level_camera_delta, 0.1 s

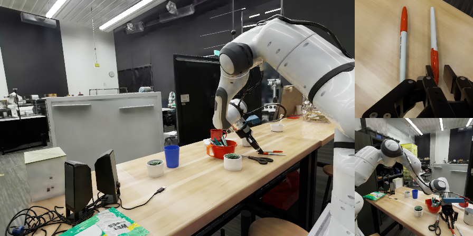R 437 328 944, 60 78 -17, -28 0 -96, 22. Camera 351, -1 13 99, 100 5 0

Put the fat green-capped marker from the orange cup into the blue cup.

R479459501504507503501
